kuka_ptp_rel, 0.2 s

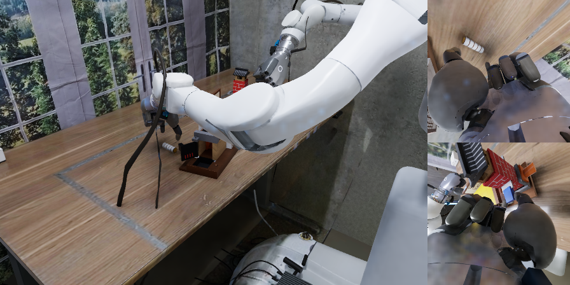R joints -22 -65 -38 -117 -120 53 -45, 474 -138 133, 71 16 -69, 24 -97 1, 18, tips -66 -146 227, -65 -176 228, -38 -144 129, -10 -143 128, 2 -156 117. L joints 24 43 39 -86 44 -11 -30, 621 172 60, -1 0 -100, 99 -14 -1, 66, tips -73 125 224, -73 205 225, -30 148 125, -9 148 127, 6 160 114. Camera -58 863 550, 51 -71 -48, -81 -58 0

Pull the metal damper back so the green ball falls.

R: PTP_REL {A1 -0.78, A2 -0.75, A3 0.53, A4 -0.90, A5 0.68, A6 -0.22, A7 0.56}
R: GRIP(4.6)
L: GRIP(68.9)
